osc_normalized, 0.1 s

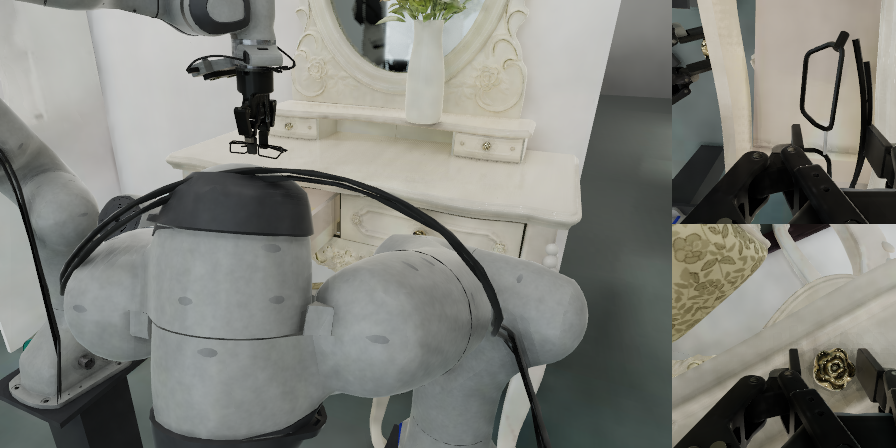R 182 194 661, 80 28 -53, -1 88 47, 45. L 335 152 833, -2 2 -100, 100 7 -2, 47. Camera -506 -416 1098, 83 38 -41, 41 -91 0

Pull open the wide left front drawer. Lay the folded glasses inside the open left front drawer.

[0.000, 0.000, 0.000, 0.000, 0.000, 0.000, -0.03, -0.005, -0.002, -0.115, -0.004, 0.003, -0.006, 0.82]
